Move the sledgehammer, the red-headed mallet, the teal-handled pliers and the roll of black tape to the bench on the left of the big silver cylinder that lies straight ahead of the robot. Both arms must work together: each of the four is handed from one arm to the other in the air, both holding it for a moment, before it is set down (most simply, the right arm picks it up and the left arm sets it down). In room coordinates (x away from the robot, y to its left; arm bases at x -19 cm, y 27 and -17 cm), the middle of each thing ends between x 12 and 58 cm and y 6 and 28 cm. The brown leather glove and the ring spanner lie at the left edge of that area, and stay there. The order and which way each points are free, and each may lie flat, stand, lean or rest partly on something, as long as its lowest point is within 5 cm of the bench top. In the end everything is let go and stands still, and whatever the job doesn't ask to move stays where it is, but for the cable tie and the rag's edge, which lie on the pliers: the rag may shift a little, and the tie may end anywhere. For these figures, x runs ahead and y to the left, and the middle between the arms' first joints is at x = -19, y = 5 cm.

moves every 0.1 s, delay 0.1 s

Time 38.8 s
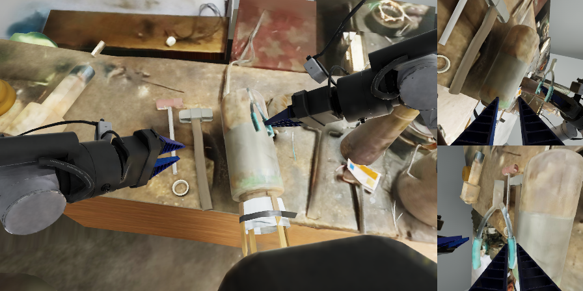C562 R527628334423562518564574520015e616605276 L480625315559563551541423548031e396574230

R466483492493503526490 L508471512513506481500
R465484491492502525490 L510471512513506481500
R465484492492503525490 L510471512512506481500
R465484491493503526490 L511470512512506481500
R472487492494502521490 L508476511510504484500
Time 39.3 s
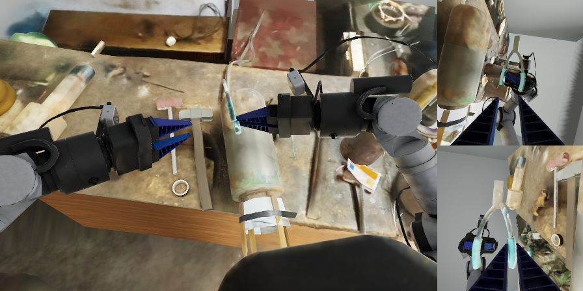C562 R507619331403518519519598505015e609625270 L487607321584521551511403522031e394590230

R479490494495501516490 L506481508508503488500
R489492496498501509490e485516493 L503490505504502494500
R497497498499500503490e493507497 L500497503
R501496500 L499499501
R500496500
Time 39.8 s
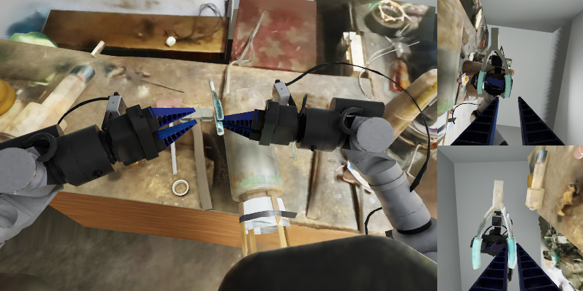C562 R499616330402501520501600500015e602635266 L490601323588505548498401514031e397603233

R500495500
R500496499
R500497499
R499498499
hold
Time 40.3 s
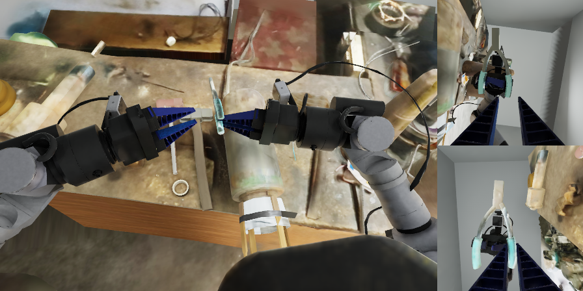C562 R499616330402500520500600500015e601635266 L490601323588505548498401514031e397603233

hold
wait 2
L508500505
L515500510
L519502513
L520502514500500499500
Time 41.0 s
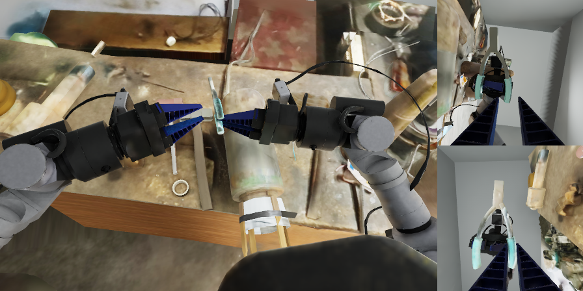C562 R499615329402500520500600500015e601635266 L493601325588505548498401513031e398603236

L519502512
L517502511
L509501506499500500469
L502501502499500500469
L499502501500500500483
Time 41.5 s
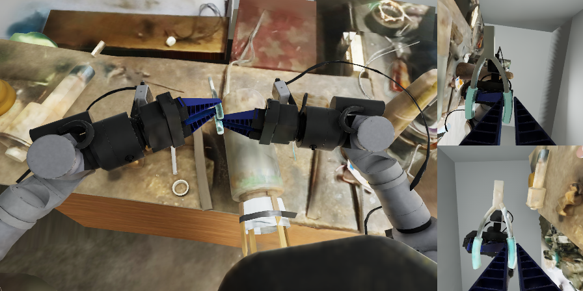C562 R499615329402500520500600500015e601635266 L502601330588504548497401514018e402605244

L499501501500500500487
L499500501500499500487
L499500501500499500487
hold
hold
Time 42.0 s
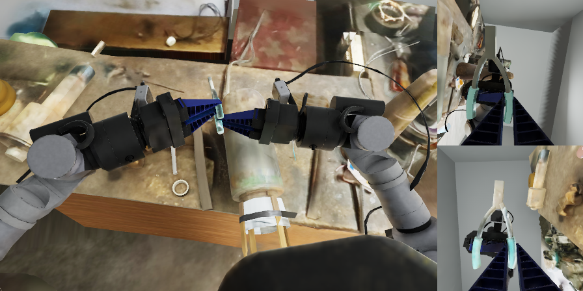C562 R499615330402500520500600500015e601635266 L502601330588504548497401514015e402605244

hold
hold
R501501500500500500518
R501501500500500500518
R500500500500500500514
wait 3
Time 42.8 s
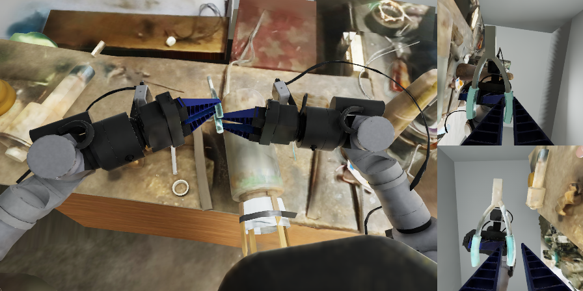C562 R499615329402500519500600500031e602635266 L501601330588504548497401514015e402604243

hold
R507499500 L490506496500502506490
R515500498 L481512493500503512490
R527502496 L468518492500503518490
R533501494 L462523487500504523490
R537501494 L457525488500504525490
R537501494 L458524487500504524490
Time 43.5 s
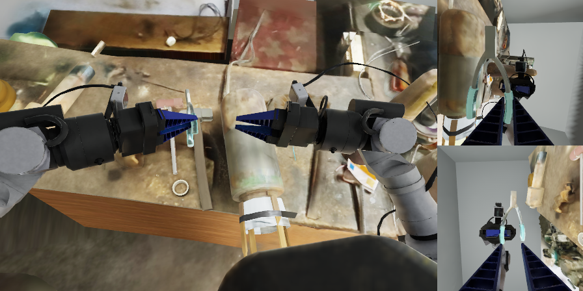C562 R508615328402500519500600500031e606635262 L489609326586526543523403512015e398595239

R529501496 L459526488500504524490
R521501497 L462527487500504525490
R511502498 L467529488500505525490
R504502500 L471531488500505524490
L477535488500505524490
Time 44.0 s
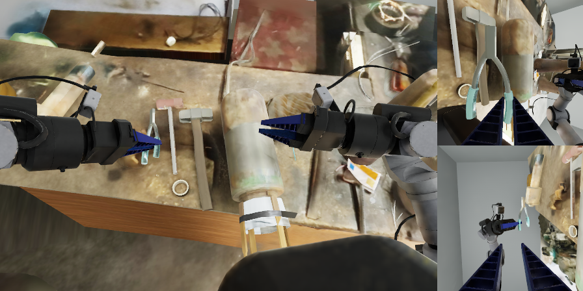C562 R521615325402500520500600501031e612634257 L467626319567565537568427506015e396583235

L481537488500505524490
L488541489500505524490
L493544490500505524490
L501547489499506524490
L503548490499506524490
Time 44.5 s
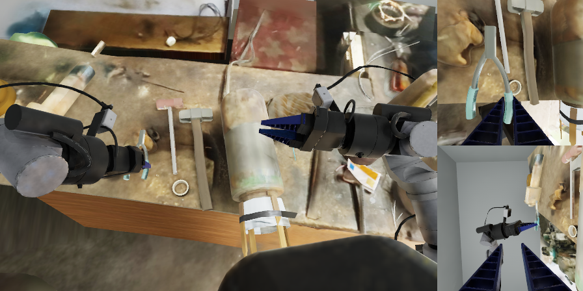C562 R521615325402500520500600501031e612634257 L457647315534587535593464499015e398583239

L505547490499506522490
L504546491499506520490
L504536493499504513490
L503528495499502507490
L500524498500501504490
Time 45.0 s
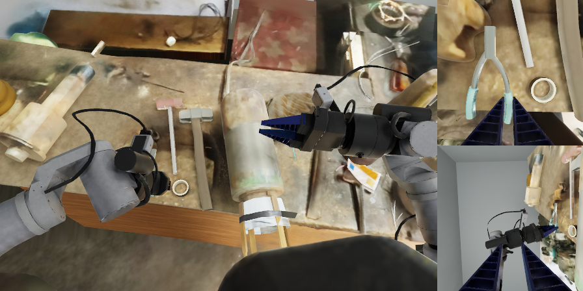C562 R521615325402500520500600501031e612634257 L458669312506594535600497492015e404593250

L501524497
L501514498
L500505498
hold
hold
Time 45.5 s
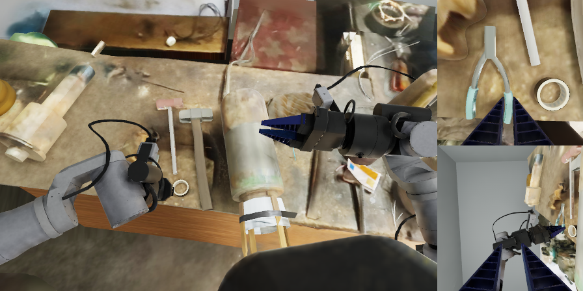C562 R521615325402500520500600501031e612634257 L458676311504594535600499491015e405597251

L500502500
L500503500
L500503500500500500515
L501502500500500500515
L501502499500500500512
L500502499
L500502498
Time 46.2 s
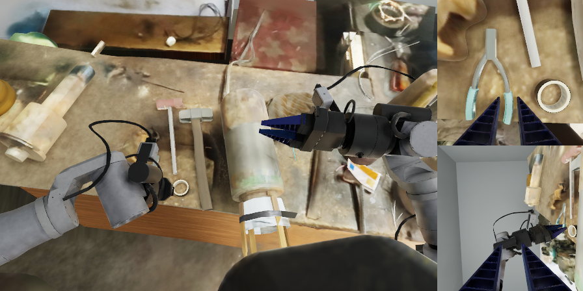C562 R521615325402500520500600501031e612634257 L458676312504594535600500491028e405598251

L500501498
hold
L500490495
L500479491
L499460490
L500449487
L500455490
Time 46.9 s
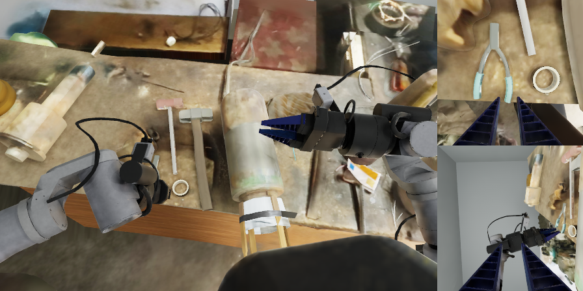C562 R521615325402500520500600501031e612634257 L458669307504594533600499491028e403593249

L501465493
L500481497
L500492502
L500498501
L500498501
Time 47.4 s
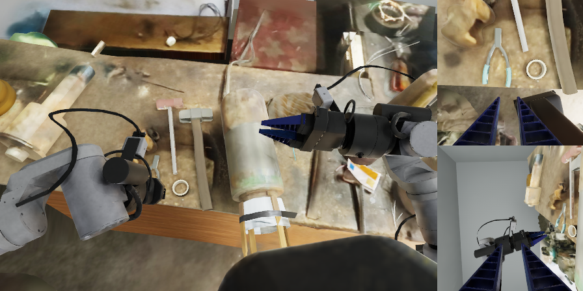C562 R521615325402500520500600501031e612634257 L457655303504594534600499491028e401587246

L500498501
L500498501
hold
hold
hold
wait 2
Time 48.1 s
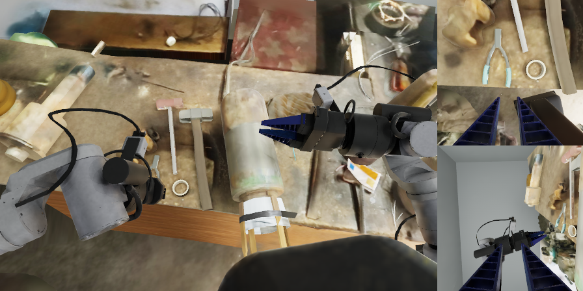C562 R521615325402500520500600501031e612634257 L457655303504594535600499491028e401587246

hold
hold
hold
hold
hold
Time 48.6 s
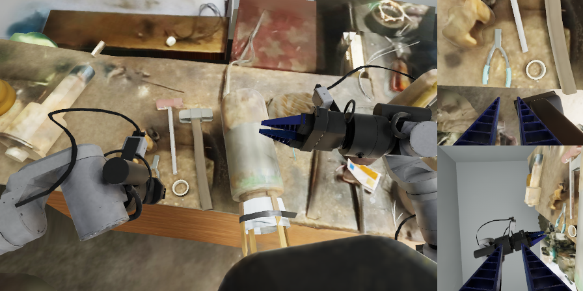C562 R521615325402500520500600501031e612634257 L457655303504594535600499491028e401587246

hold
hold
hold
hold
hold
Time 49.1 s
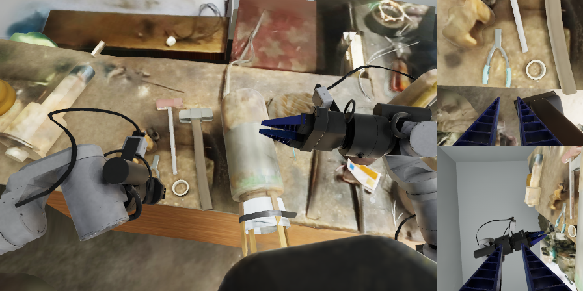C562 R521615325402500520500600501031e612634257 L457655303504594535600499491028e401587246

done
